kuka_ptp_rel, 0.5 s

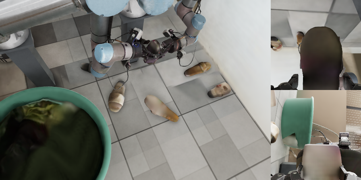R joints 183 -167 -115 -86 81 268, -170 -342 234, -19 97 14, -5 -15 99, 67. L joints -192 -163 -115 71 109 -4, -179 -324 294, 13 -90 -42, 99 12 6, 87. Camera -667 33 1003, 38 -23 -90, -38 -92 7

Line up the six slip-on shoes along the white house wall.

R: PTP_REL {A1 -12.64, A2 9.89, A3 3.23, A4 7.36, A5 -9.37, A6 -4.17}
R: GRIP(26.8)
L: PTP_REL {A1 -8.46, A2 8.25, A3 -11.44, A4 -2.69, A5 5.19, A6 -3.02}
L: GRIP(87.6)
